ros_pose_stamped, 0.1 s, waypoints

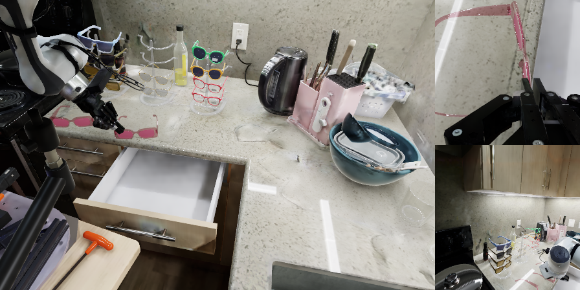R 472 -72 46, 21 -55 -81, -94 -34 -1, 9. Camera -165 -603 613, 75 22 -63, 32 -95 5
pose: {position: {x: 0.4718, y: -0.0722, z: 0.0464}, orientation: {x: 0.778, y: -0.548, z: 0.255, w: 0.171}}
gripper: {position: 0.0085}

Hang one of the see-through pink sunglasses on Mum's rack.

pose: {position: {x: 0.4725, y: -0.0714, z: 0.0421}, orientation: {x: 0.782, y: -0.547, z: 0.248, w: 0.164}}
gripper: {position: 0.0002}
